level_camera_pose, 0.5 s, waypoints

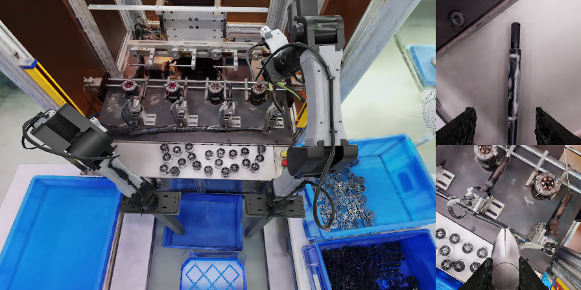R 151 512 495, -22 88 41, 88 0 47, 21. L -460 805 389, 12 98 17, 80 0 -60, 46. Camera 856, 0 89 46, 100 0 0
R538628374478588541588500547021 L385701347512598517580500440046

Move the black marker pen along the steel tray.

R538628374478589540588501547000 L386711348513598516579500438046
